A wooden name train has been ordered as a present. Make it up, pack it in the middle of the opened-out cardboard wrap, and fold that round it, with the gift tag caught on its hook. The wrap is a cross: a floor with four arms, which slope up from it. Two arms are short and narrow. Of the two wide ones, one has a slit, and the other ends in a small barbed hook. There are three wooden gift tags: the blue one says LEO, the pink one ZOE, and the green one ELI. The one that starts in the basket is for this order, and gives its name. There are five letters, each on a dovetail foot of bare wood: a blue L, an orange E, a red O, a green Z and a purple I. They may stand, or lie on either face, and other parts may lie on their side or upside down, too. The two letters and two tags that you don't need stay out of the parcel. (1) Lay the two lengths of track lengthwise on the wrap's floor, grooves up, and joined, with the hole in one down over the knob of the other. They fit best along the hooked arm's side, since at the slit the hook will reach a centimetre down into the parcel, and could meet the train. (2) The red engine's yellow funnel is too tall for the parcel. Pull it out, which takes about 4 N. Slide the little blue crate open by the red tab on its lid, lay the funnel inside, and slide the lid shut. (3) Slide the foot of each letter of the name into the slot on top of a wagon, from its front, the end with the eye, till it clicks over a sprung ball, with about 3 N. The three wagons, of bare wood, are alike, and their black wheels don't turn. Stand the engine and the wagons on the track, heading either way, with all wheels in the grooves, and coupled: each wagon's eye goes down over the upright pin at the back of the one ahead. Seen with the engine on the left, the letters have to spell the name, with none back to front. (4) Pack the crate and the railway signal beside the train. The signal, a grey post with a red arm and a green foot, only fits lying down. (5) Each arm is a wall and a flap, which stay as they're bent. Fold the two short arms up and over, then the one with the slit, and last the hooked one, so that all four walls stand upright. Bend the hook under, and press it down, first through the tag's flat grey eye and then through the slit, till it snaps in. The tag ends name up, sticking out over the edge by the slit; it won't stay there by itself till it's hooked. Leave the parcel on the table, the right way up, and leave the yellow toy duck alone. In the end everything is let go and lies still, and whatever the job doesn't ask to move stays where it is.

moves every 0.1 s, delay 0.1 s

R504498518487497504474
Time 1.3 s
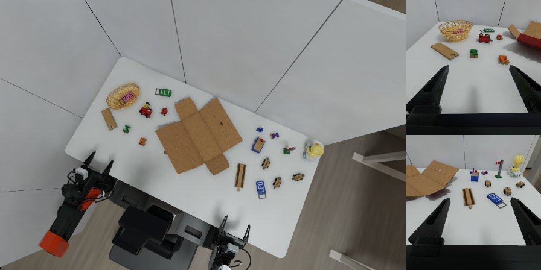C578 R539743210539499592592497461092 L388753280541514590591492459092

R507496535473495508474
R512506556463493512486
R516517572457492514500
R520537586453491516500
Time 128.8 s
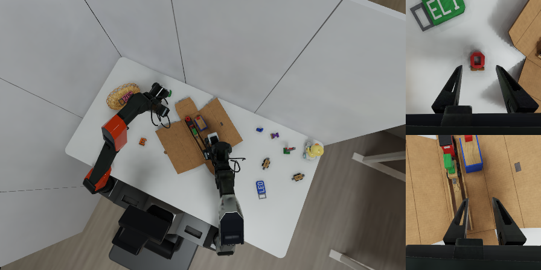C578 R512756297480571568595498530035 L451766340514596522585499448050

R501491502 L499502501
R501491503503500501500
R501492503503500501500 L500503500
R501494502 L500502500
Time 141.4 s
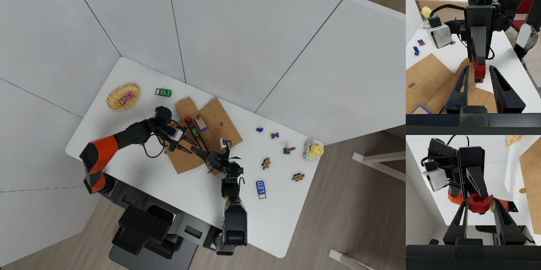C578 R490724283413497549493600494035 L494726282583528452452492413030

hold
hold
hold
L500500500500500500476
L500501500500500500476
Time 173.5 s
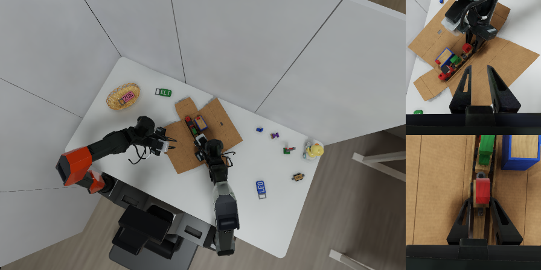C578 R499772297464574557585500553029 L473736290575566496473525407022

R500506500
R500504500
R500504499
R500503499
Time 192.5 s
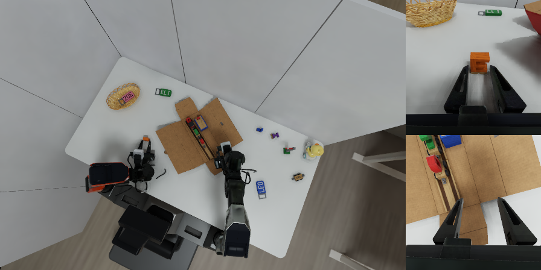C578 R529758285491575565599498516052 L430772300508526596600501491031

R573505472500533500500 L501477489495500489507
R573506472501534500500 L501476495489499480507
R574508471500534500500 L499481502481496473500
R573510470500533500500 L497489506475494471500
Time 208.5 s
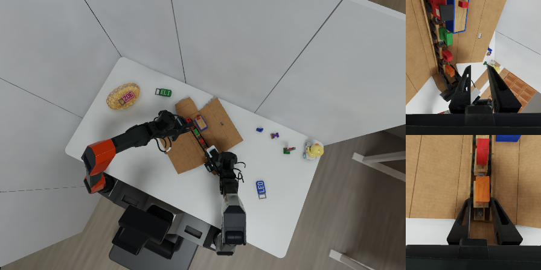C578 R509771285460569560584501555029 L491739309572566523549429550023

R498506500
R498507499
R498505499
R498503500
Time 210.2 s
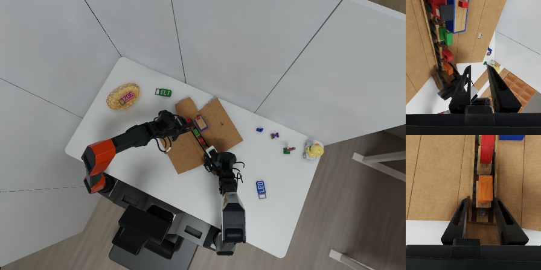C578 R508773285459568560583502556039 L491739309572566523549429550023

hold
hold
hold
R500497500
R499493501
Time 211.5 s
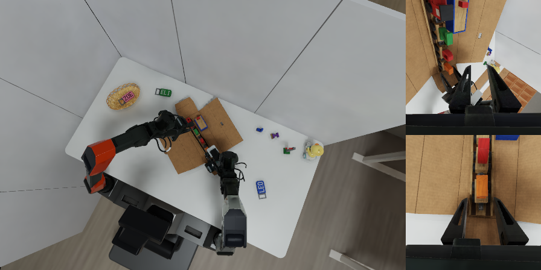C578 R511767283461571558584502555039 L491739309572566523549429550023

R551437488512507484500
R561444490512507473500
R562463495505503466500
R559479499498499462500
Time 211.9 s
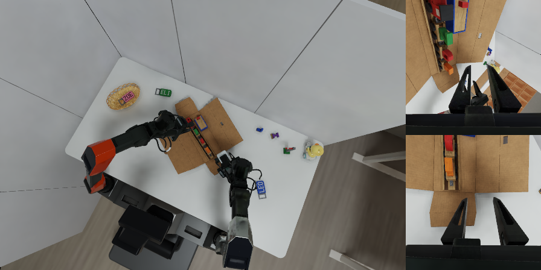C578 R531751278486574566583472549039 L491739309572566523549429550023

R554493505490496462500
R551502507485494463500
R547508511481493466500
R545511512478492468500
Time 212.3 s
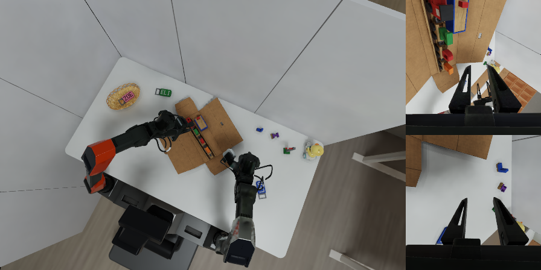C578 R553747278527579555552440561039 L491739309572566523549429550023

R543513515474491470500
R542515515472492471500
R542517518470492473500
R543519519468493474500
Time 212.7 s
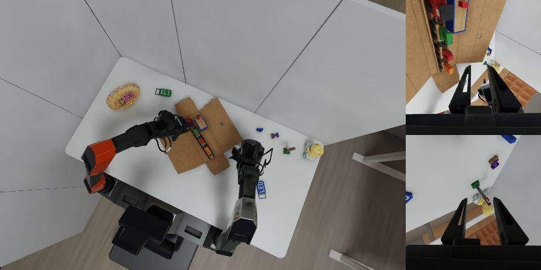C578 R572748282559574532515451586039 L491739309572566523549429550023

R550522521468496476500
R556526521467498478500
R558529516476503484500
R557533511484507490500
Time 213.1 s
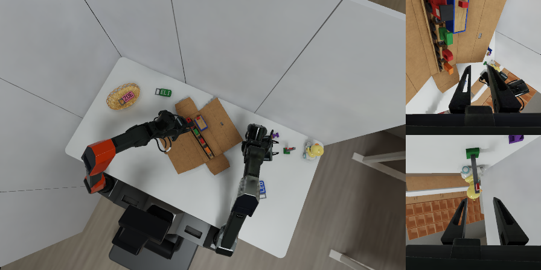C578 R591749288582556507498489599039 L491739309572566523549429550023

R544527503492507495500
R532523500498505498500
R516515499
R507502500
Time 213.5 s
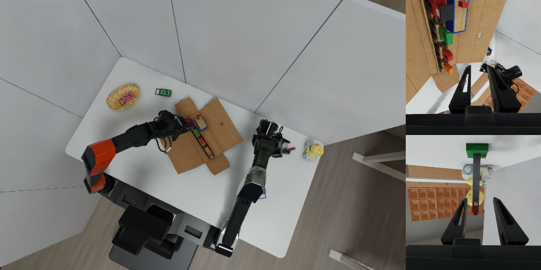C578 R606757289586550495505501600039 L491739309572566523549429550023

R501498501
R501498501
R501497501
R500497501
R500497501
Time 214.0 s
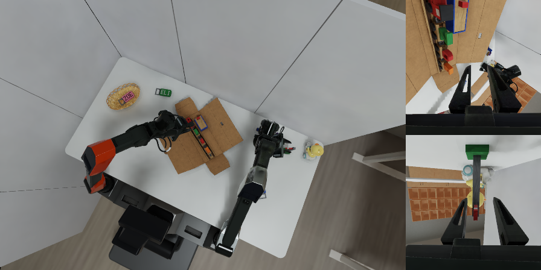C578 R607758289586550495506501600039 L491739309572566523549429550023

R501498501
hold
hold
hold
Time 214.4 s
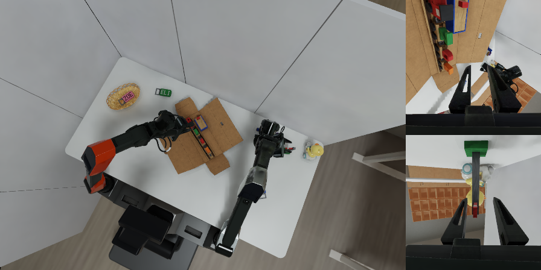C578 R607757289587550495506500600039 L491739309572566523549429550023

hold
R500503497
R501506493500499501500
R504509493
R507506495
R506506498
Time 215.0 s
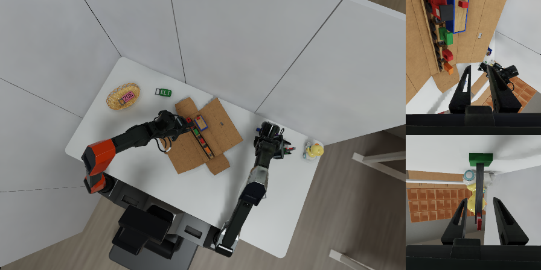C578 R608761288586551496505501600039 L491739309572566523549429550023

R504508498
R502505499500500500481
R501503499500500500481
R500501500500500500490
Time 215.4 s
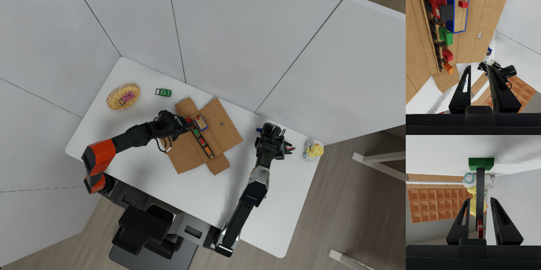C578 R610763287586550496505500600026 L491739309572566523549429550023

hold
hold
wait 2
R500500500500500500479
R500500500500500500479
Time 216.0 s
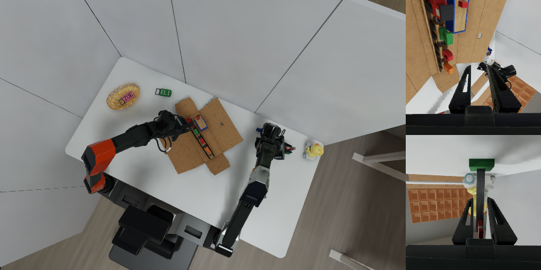C578 R610763287586550496505500600016 L491739309572566523549429550023

R500500500500500500490
R500500500500500500490
R500500500500500500490
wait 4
R495488501
R491475502
R486460505507499500490
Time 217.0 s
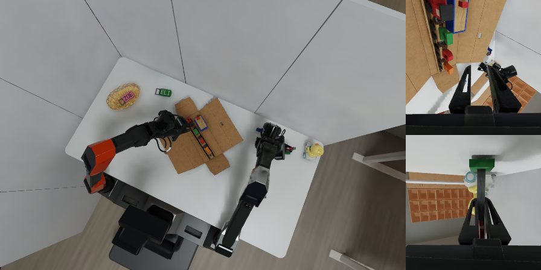C578 R609760287586551495505501600010 L491739309572566523549429550023

R482453507512499500490
R469455507524498504490
R459460509536498508490
R447466503537497514490
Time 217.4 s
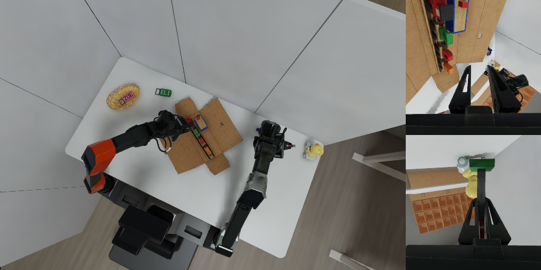C578 R601748290583555507506478597010 L491739309572566523549429550023

R443464502539497517490
R440470501536498521490
R438477501534498524490
R437485502530498528490
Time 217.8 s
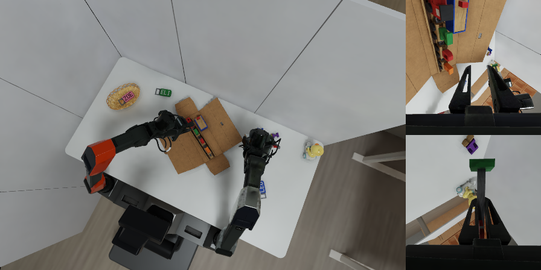C578 R580743293565565539519437575010 L491739309572566523549429550023

R436491501526497531490
R436497502521498533490
R435503502517499535490
R434512503511499537490
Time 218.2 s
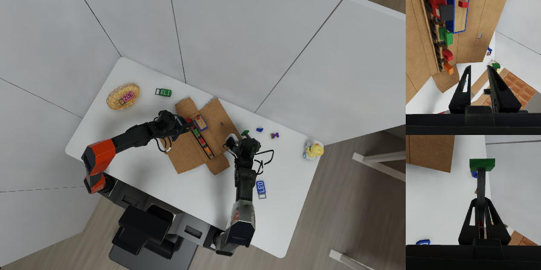C578 R554743295531571563553432551010 L491739309572566523549429550023

R434520503506499538490
R437529503499500538490
R438536502493499537490
R451542503489500529490
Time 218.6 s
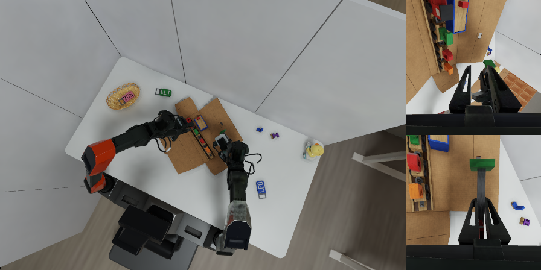C578 R529750296490572568583468546010 L491739309572566523549429550023

R462546503486500522490
R476541500487500512490
R488535497490499505490
R494520498494499502490
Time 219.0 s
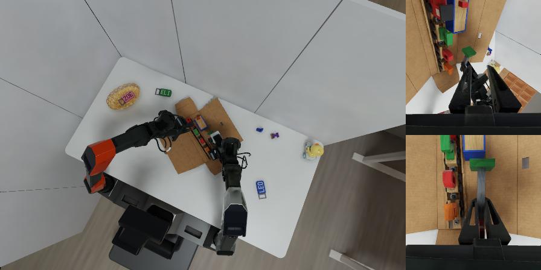C578 R516764297471576557588498548010 L491739309572566523549429550023

R497509498
R498504499
R498501500
R498500500
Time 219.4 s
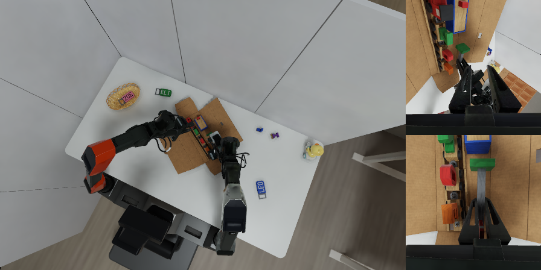C578 R515767296470578554588501548010 L491739309572566523549429550023

R498500500
hold
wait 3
R500508500
R501516500501501500490
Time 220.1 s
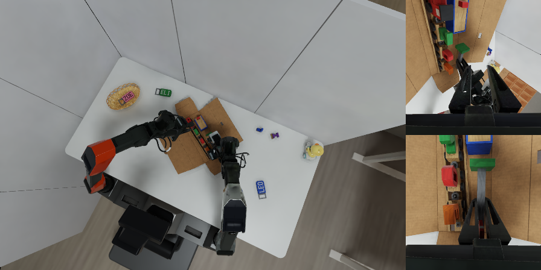C578 R515767296469578555588501548010 L491739309572566523549429550023

R501520498
R500520497
R500513498
R500509499
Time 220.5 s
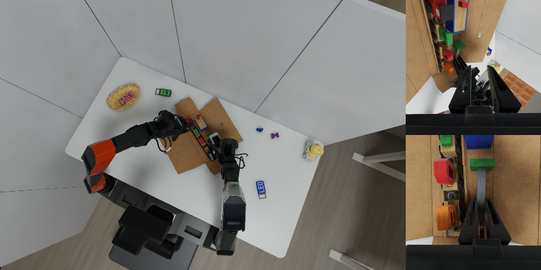C578 R515772296469577556588501548011 L491739309572566523549429550023

R501505500500500500514
R500503500500500500506
R501502499
R501502499
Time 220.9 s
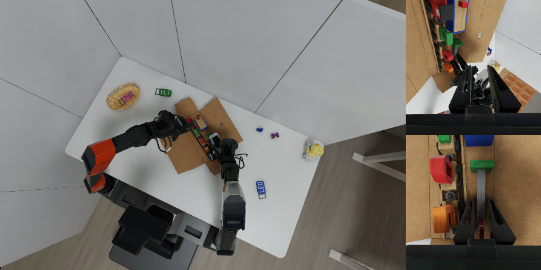C578 R515774296469577556588501548017 L491739309572566523549429550023

R501502499
hold
hold
hold
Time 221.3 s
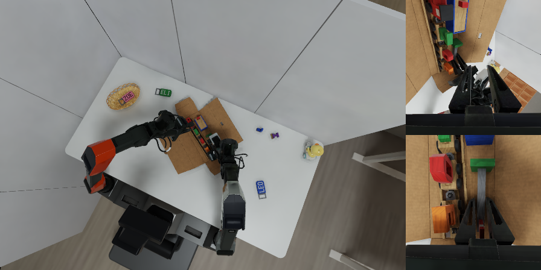C578 R515774296469577555588501548016 L491739309572566523549429550023

hold
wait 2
R503488497 L488491518513511499476
R506476494 L476482536527522498476
R508468493 L465492551531523499489
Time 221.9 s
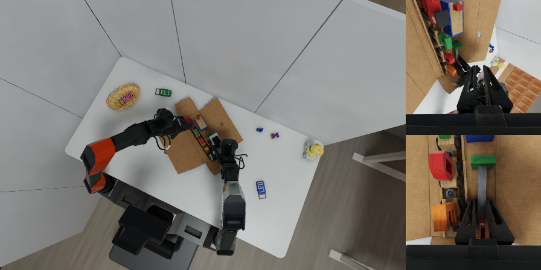C578 R515774295469579554588502548016 L489738313575563521555423533005

R507463494503500499500 L464508550530524502500
R512460474508504500483 L464528549528523505500
R516456454513509501483 L464541549526522506500
R520465435512512501500 L466550547522521506500
